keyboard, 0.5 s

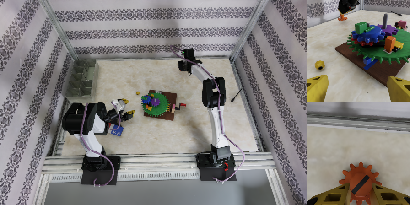R 199 900 818, -7 73 69, 99 0 10, 20. L -144 871 474, 82 18 55, 55 3 -83, 65. Camera 957, -1 87 50, 100 1 0

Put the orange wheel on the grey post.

R> a1 r2 w1 x12
